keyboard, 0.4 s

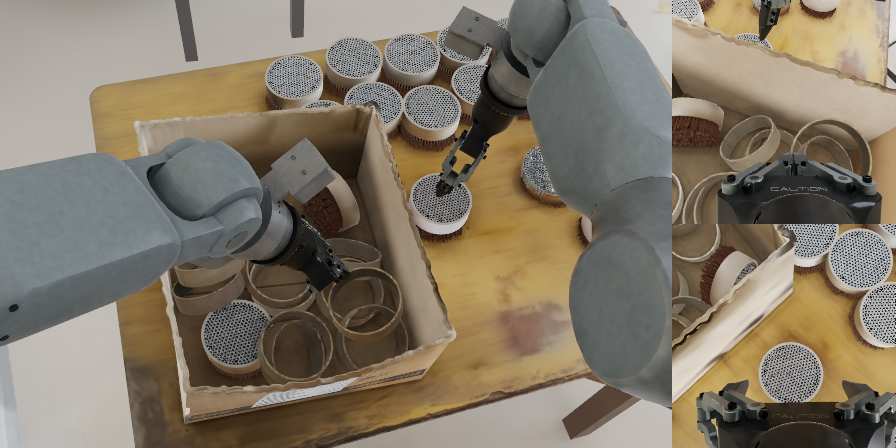R 203 750 541, -14 99 8, 49 0 87, 101. L 55 748 377, 48 86 19, 51 -10 -85, 3. Camera 870, 5 86 51, 100 -6 0

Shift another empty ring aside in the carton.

L> d5 f20 s12 k3 l3 x3
